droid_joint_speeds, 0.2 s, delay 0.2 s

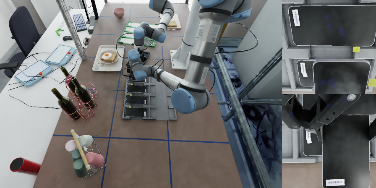R joints 24 -16 55 -87 106 -16, 423 178 96, 0 0 -100, 100 -1 0, 7. L joints -43 -105 -95 -130 -128 -159, 443 280 86, -1 -35 -94, 100 -1 -1, 76. Camera 369 1127 995, 3 -58 -82, -100 -4 -1

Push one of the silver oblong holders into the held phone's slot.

[0.01, -0.08, 0.11, 0.01, 0.02, 0.00, 0.30, 0.00, 0.00, 0.00, 0.00, 0.00, 0.00, 0.59]
